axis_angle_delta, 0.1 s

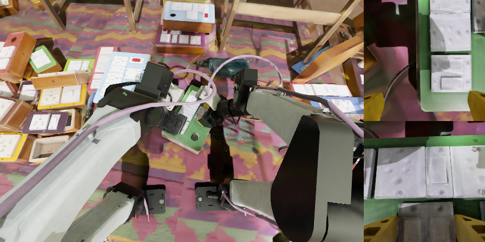R 293 -97 65, 30 56 -78, 87 -49 -2, 53. L 252 35 119, 35 -21 -91, -50 -87 1, 79. Camera 40 8 564, 41 -4 -91, -5 -100 2

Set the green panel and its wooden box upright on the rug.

right position: 0.3 0.0 0.0; rotation: -0.20 -0.98 -0.01 0.7; gripper: 1.2
